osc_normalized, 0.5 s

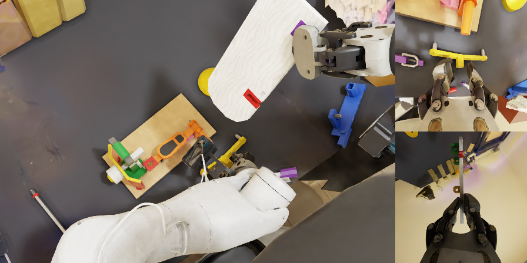R 330 -186 531, 66 44 -61, -11 85 51, 8. L 322 -121 30, 45 -12 -88, 25 -93 25, 32. Camera 208 46 1001, 22 -15 -96, -56 -83 0

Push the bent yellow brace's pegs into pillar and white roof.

[0.000, 0.000, 0.000, 0.000, 0.000, 0.000, 1.00, 0.020, -0.007, -0.049, 0.000, 0.000, 0.000, 0.48]
